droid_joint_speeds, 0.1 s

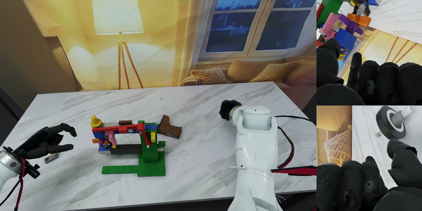R joints -63 -94 116 -73 147 -35 -39, 614 -365 125, 33 -52 -79, -85 -53 -1, 32, tips 12 -124 204, 24 -153 202, -1 -111 118, 8 -116 107, 22 -114 97. L joints -133 7 177 -93 0 -33 40, 419 282 220, 5 -96 -27, 100 3 6, 30, tips -15 137 198, -4 164 191, -10 125 107, -2 127 93, 8 125 80. Camera 77 -4 704, 72 -1 -70, -4 -100 -2

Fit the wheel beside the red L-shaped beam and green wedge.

[0.31, 0.08, 0.17, 0.46, 0.07, 0.01, 0.16, 0.66, 0.000, 0.000, 0.000, 0.000, 0.000, 0.000, 0.000, 0.000, 0.000, 0.000, 0.000, 0.000, 0.000, 0.000, 0.000, 0.00, 0.00, 0.00, 0.00, 0.00, 0.00, 0.00, 0.65, 0.000, 0.000, 0.000, 0.000, 0.000, 0.000, 0.000, 0.000, 0.000, 0.000, 0.000, 0.000, 0.000, 0.000, 0.000]
